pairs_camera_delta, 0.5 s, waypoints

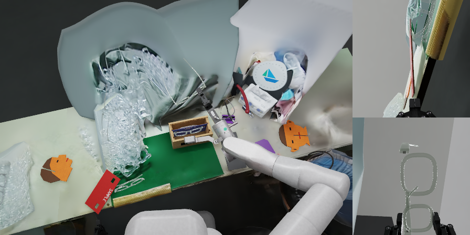R 93 -95 965, -49 -86 16, -16 -9 -98, 46. L -324 441 1041, -22 -90 37, 24 32 92, 0. Camera 1133, -1 -44 -90

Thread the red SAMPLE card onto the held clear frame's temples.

R: position x=+0 y=+0 z=+0 rotation rx=+0.0 ry=+0.1 rz=+0.0 grip=-45 | L: position x=+1 y=-10 z=+2 rotation rx=+1.0 ry=+0.8 rz=+0.3 grip=+8
